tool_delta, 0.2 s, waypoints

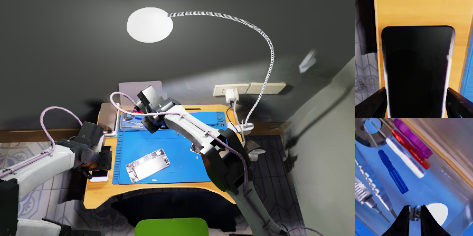R -99 809 420, -27 91 32, 70 -5 71, 12. L -286 819 249, -1 98 17, 100 1 5, 63. Camera 834, 0 88 47, 100 0 0

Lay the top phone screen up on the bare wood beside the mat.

R509500499500504500496 L500500500500500500496
